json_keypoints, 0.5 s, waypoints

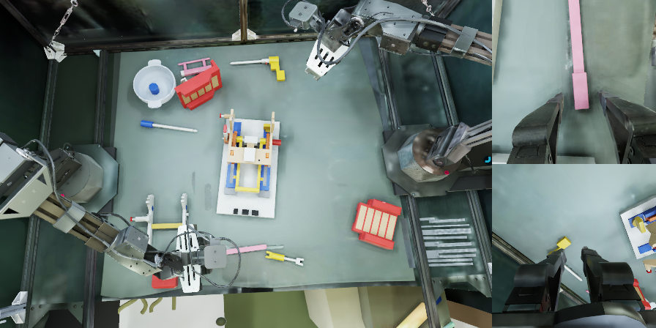R 215 -170 173, 15 20 -97, -79 62 1, 16. L -217 118 14, 4 -47 -88, -100 -6 -1, 39. Camera -204 20 861, 26 -1 -97, -6 -100 -1
{"right": {"points": [197.4, -193.5, 289.8, 229.1, -180.9, 173.3, 200.6, -158.6, 173.6]}, "left": {"points": [-221.3, 174.2, 119.6, -246.0, 116.4, 13.3, -187.2, 120.1, 13.9]}}

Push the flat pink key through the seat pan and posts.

{"right": {"points": [197.4, -193.4, 289.9, 229.0, -180.7, 173.5, 200.6, -158.5, 173.8]}, "left": {"points": [-221.3, 171.9, 119.9, -226.4, 115.1, 13.9, -206.5, 116.4, 14.0]}}
